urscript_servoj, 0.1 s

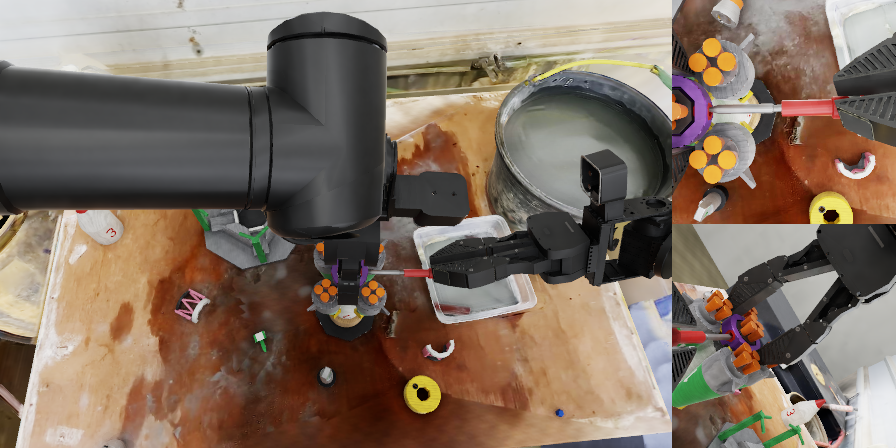R joints -42 -87 64 -112 -84 11 61, 348 -160 207, -4 97 -23, 86 -8 -50, 14. L joints -125 8 -108 -101 86 70 -32, 354 -36 202, 0 0 -100, -99 11 0, 48. Camera 155 -5 761, 44 -3 -90, -7 -100 0
servoj([-0.7399, -1.5099, 1.1146, -1.9618, -1.4581, 0.1841, 1.0564]) # right
rq_move(222) # right
servoj([-2.1849, 0.1364, -1.8867, -1.7692, 1.5015, 1.2168, -0.5607]) # left
rq_move(141) # left

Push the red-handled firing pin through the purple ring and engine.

servoj([-0.7395, -1.5074, 1.1147, -1.9593, -1.4563, 0.1829, 1.0594]) # right
rq_move(255) # right
servoj([-2.1819, 0.1332, -1.8888, -1.7693, 1.5002, 1.2160, -0.5613]) # left
rq_move(245) # left
